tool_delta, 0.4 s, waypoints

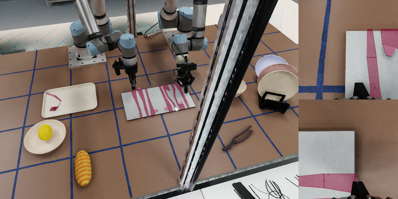R -96 886 887, 4 99 -14, -24 14 96, 2. L 217 895 863, 14 82 -56, -97 -1 -25, 0. Camera 918, 0 75 67, 100 0 0

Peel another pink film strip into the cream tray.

R500489474500500500498 L500500500500500500501
